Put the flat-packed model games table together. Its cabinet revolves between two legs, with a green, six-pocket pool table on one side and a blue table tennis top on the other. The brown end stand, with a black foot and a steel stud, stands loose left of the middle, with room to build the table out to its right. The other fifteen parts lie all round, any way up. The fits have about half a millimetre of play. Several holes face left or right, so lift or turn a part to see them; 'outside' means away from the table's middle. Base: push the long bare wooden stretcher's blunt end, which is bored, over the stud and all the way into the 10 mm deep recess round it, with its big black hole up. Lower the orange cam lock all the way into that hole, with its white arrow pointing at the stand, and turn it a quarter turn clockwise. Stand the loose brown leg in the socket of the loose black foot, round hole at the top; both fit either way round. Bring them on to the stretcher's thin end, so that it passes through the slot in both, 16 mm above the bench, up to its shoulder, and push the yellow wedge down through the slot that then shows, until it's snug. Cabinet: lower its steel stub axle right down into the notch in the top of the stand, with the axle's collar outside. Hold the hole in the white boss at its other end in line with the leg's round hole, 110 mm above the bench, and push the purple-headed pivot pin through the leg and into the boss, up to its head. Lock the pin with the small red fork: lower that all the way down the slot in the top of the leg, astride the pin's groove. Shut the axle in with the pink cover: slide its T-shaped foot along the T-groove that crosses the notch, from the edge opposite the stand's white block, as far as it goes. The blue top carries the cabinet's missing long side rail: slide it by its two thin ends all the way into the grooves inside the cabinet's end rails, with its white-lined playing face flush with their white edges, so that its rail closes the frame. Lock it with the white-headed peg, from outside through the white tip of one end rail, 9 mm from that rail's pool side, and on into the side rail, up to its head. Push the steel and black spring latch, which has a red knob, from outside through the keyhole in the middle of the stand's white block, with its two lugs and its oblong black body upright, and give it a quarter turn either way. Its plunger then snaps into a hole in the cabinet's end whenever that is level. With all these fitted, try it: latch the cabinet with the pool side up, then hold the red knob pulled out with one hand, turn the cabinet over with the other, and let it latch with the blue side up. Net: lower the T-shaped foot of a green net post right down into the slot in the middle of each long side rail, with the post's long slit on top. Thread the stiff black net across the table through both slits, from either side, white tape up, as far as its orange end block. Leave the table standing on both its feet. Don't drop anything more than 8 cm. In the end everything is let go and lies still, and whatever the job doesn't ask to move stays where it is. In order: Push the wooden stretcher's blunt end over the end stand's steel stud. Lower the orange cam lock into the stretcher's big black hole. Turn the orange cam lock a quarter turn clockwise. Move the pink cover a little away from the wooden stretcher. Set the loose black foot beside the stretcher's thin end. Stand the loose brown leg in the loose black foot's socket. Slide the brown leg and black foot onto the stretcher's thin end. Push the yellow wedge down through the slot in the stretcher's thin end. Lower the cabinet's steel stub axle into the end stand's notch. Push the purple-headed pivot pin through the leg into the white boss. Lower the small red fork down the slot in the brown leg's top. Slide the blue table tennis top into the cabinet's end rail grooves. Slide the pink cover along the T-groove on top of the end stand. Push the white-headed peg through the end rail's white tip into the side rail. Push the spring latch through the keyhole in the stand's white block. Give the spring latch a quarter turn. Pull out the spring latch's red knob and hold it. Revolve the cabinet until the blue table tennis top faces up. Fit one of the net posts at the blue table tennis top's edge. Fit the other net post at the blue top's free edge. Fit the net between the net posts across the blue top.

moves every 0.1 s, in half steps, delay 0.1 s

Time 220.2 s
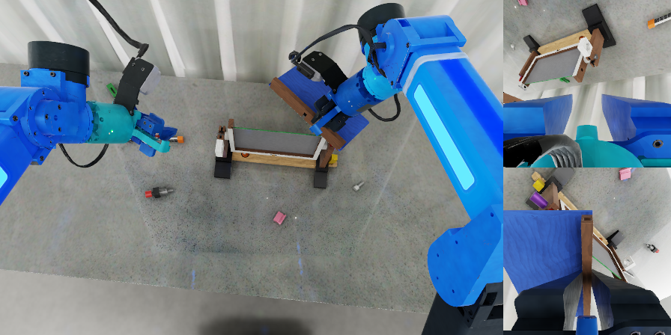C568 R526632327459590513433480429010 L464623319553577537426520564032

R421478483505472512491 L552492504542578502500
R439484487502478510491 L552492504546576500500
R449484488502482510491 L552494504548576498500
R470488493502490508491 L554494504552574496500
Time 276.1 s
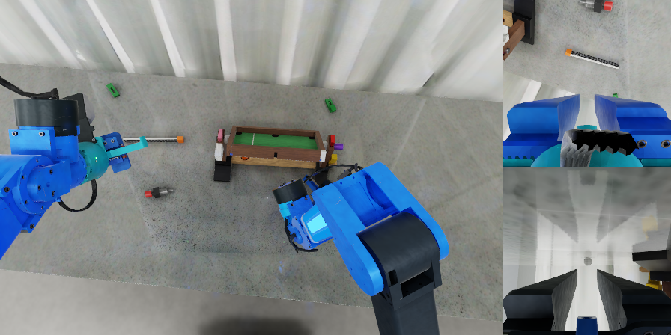C568 R557684310571548551442500581023 L438632312503584554404517478016

R515510515
R511510516
R507510514
R507508514
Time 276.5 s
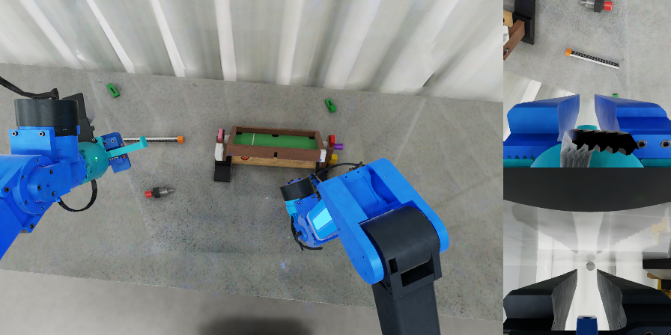C568 R560685311572548550442501582023 L438632312503584554404517478016

R507508514
R507508514
R502506510
R498504506
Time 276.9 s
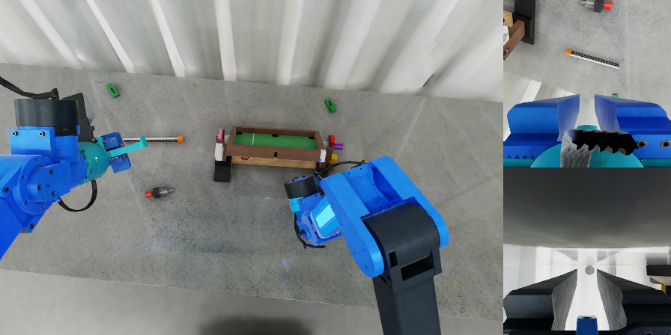C568 R562686313572548551442501582023 L438632312503584554404517478016

R496502504
R496502504
R498502504
R498502504
R498502504
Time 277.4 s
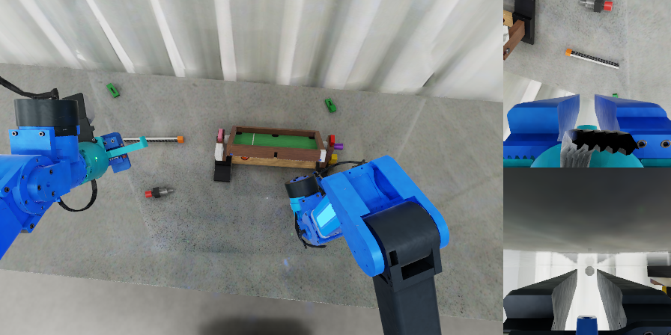C568 R562687313572548551442501581023 L438632312503584554404517478016

hold
hold
hold
R500500500500500500477
